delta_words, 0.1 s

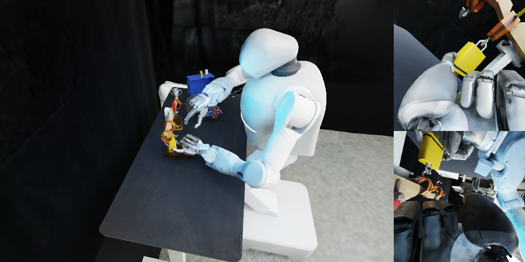R -30 724 846, -44 70 -55, 69 66 29, 55, tips -60 -60 201, -57 -124 201, -27 -76 98, -7 -80 92, 11 -87 83. L -121 841 828, -83 -50 -25, -29 0 96, 58, tips -55 63 200, -55 134 200, -22 76 100, -3 78 94, 16 85 83. Camera 973, 0 67 74, 100 0 0

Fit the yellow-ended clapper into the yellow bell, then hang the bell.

R right 0 tipaway 0 open 2t500500500i500500500 L down 2 away 1 tipaway 0 close 43t500500500l500500500
